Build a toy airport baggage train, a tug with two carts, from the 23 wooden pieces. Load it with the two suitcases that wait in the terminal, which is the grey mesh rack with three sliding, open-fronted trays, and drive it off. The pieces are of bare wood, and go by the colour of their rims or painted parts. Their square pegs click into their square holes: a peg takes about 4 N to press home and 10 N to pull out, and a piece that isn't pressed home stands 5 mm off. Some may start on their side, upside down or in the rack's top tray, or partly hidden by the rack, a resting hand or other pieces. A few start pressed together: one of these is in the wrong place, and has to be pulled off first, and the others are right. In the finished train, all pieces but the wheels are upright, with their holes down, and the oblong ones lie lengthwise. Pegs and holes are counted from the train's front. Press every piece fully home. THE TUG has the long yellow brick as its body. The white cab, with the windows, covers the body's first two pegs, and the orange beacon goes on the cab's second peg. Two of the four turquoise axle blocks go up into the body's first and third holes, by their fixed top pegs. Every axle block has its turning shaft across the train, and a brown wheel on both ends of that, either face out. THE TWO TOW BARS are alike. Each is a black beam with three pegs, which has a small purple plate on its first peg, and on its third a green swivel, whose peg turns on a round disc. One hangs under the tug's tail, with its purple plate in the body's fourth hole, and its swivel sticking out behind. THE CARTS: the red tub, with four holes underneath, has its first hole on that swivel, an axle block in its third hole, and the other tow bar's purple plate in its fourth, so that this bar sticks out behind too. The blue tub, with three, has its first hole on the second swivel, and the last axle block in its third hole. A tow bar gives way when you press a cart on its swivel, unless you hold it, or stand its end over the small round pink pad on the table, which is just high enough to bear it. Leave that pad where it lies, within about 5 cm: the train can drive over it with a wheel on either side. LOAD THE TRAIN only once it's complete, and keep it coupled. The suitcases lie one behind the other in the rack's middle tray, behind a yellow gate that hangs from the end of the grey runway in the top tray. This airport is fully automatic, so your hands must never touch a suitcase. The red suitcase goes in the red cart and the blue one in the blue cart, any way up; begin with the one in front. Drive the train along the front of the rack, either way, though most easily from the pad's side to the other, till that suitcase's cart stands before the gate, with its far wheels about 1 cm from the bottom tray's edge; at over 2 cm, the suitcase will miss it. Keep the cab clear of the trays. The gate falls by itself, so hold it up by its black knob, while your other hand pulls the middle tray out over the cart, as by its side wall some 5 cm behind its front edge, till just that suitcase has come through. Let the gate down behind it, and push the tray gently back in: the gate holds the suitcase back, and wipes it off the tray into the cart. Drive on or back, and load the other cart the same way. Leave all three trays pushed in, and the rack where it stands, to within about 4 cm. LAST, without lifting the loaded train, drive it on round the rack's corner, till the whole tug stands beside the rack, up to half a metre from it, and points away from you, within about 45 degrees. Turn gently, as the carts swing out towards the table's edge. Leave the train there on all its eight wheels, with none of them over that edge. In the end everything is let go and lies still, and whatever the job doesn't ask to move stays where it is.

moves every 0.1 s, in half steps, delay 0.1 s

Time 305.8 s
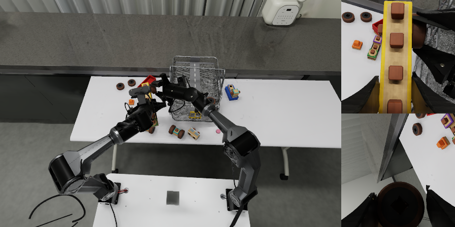C558 R477668389425539553521590463051 L473666366500565576598484514031

R498500496 L561470503511524488490
R497500494 L561470503512524487490
R497502494 L561470503512524487490
R497502494 L561470503512524487490
R497502494 L561470503512524487490
R497502494 L561470503511524486490
R497502494 L561470503511524486490
R497502494 L561470503512524487490
R497502494 L561470500512524487490
R496502493 L545478502507518490490
R497502494 L516492501503506497490
R497502494 L500500500500500500490
R497502494
R497502494 L507496501
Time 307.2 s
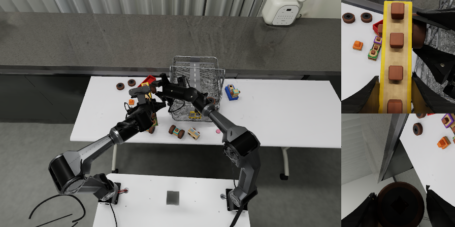C558 R476668389425539553520590462051 L473666366499565576598485514031

R501500496 L509494503
R501498496 L509494503
R501498496 L509494503
L510494504
L510494504
L509494503503504497490
L510494501503504497490
L510494504
L510492504504504496490
L510492504504504496490
L510492504504504496490
L510490504503504494490
L510490504504504496490
L510492504504504496490
L510492504504504496490
L510492504504504496490
L510492504
L510492504
L510492504
L509494505
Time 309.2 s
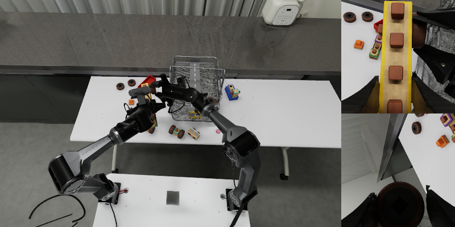C558 R476669389425539553520590462051 L473667366499565576598485514031

L507494504
L507494504
L506496503
L506496503
R504500507501502499490 L499498501500498500490
R510498515503504500490 L494500500499496501490
R513496518503506500490 L490502499
R513496518503506500490 L490502499
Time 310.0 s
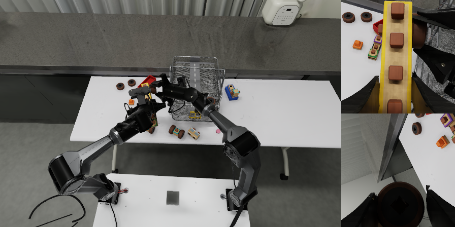C558 R477668389425539553520590462051 L473667366500565576598484514031

R518496522506508500490 L486502498497494503490
R520494525506508500490 L482504496496492504490
R525492529506510500490 L479506496496492504490
R529492533507512501490 L474506495494490506490
R529490536507512501490 L472508495494490506490
R528490535508512500490 L474506495494490506490
R528492532507512501490 L476506494494490506490
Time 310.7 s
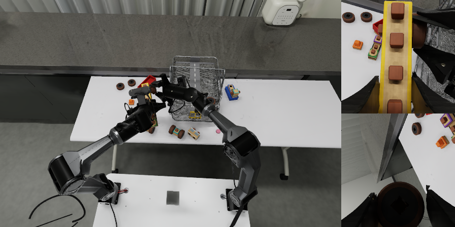C558 R477668389425540553521590462051 L473667366500565576598484514031

R526492533507512501490 L476506494493490504490
R526492533507512501490 L476506494493490504490
R528492532506512500490 L476506494494490506490
R528492532506512500490 L476506494493490504490
R526492533507512501490 L476506494493490504490
R526490533507512501490 L476506494493490504490
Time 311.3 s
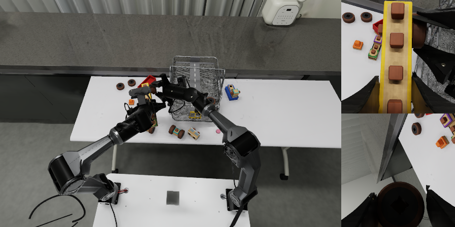C558 R477668389425540553521590462051 L473667366500565576598485513031

R526490533507512501490 L476506494493490504490
R526492533507512501490 L476506494494490503490
R526492533507512501490 L476506494494490503490
R529490533507512501490 L476506494493490504490
R529492533507512501490 L476508494493490504490
R526492533507512501490 L476506494493490504490
R526492533507512501490 L476506494493490504490
R526492533507512501490 L476506494494490503490
R528492532507512501490 L476508494494490503490
R528492532507512501490 L476506494494490503490
R526492533506512500490 L476508494493490504490
R526492533506512500490 L477508495493490504490
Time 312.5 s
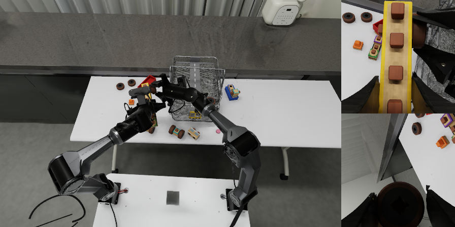C558 R477668389425539553521590462051 L473667366500565576598485513031

R529492533507512501490 L476508494493490504490
R528492532507512501490 L476508494493490504490
R526492533507512501490 L476508494493490504490
R526492533507512501490 L476508494494490503490
R528492532507512501490 L476508494493490504490
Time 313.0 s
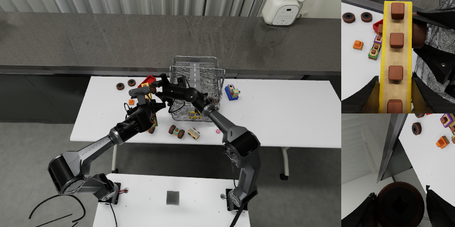C558 R477668389425540553521590462051 L473667366500565576598485513031

R528492532506512500490 L477508495493490504490
R528492532507512501490 L476508494493490504490
R526492533507512501514 L476508494494490503490
R526492533507512501514 L476508494494490503490
R528492532506512500509 L477508495493490504490
R529492533506512500500 L477508495493490504490
R526492533507512501500 L477508495493490504490
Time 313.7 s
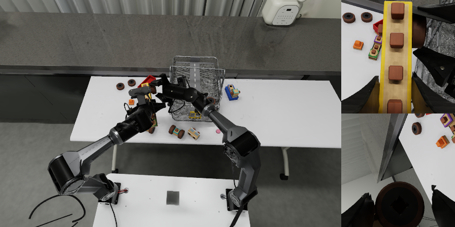C558 R477668389425540553520590462063 L473667366500565576598485514031

R526490533508510500500 L477508495494490503490
R526490533508510500500 L479506493494490503490
R526490533507512501500 L479508493493490504490
R537486525507512501500 L479508493493490504490
R547480517507512501500 L479508493493490504490
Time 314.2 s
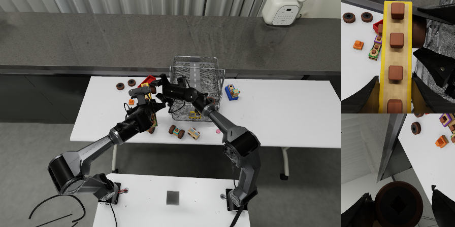C558 R477668388425540553521590462063 L473667366499565576598485514031

R561476508508512500500 L479506493493490504490
R571474504507512498500 L479506493493490504490
R578476491507508490500 L479508493494490503490
R577476480508506483500 L479508493494490503490
R584486478506504470500 L479504493496496513490
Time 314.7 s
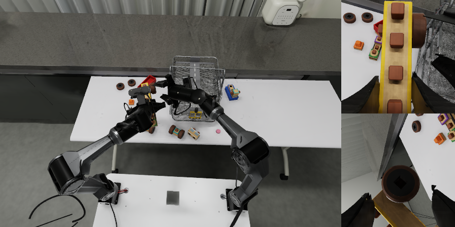C558 R484663381425540553523590463063 L473666366499565576598485514031

R590496484508506460500 L481498493498502523490
R595514502507506455500 L479488493499508535490
R595528519509506453500 L479480496500514544490
R594532532509504453500 L477480498501516548490
R593530536510502454500 L477482498501516551490
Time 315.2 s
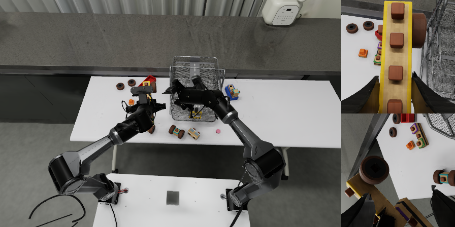C558 R498662372435559549549581468063 L472663366497563578600498505031

R593526536510502454500 L480492498501514551490
R590526536512500453500 L480498498501514551490
R590526536512500453500 L480502500501514551490
R590528536512498453500 L480504500501516551490
R591528535512498453500 L477506501503514552490
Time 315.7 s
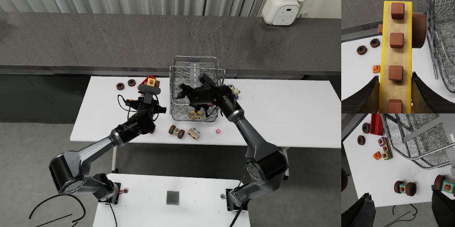C558 R513667371453575546574562473063 L473659366494557582596527488031

R591530535513498452500 L476508499503514552490
R591530535513496452500 L474508498503514552490
R593530536512496450500 L473506499503512552490
R593536533510496449500 L473502499504512551490
R594540532509496447500 L473498499504512551490
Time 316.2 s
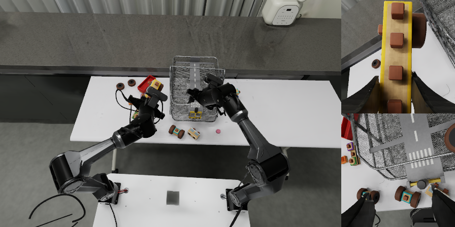C558 R527670370473584547590539482063 L473660367492552585579555474031

R596550544509496447500 L473498499505514549490
R595556557509496450500 L474496498505514547490
R578548558509500462500 L474496498505506535490
R567548563508500466500 L474494498505504532490
R560550565506500470500 L474494498505504532490
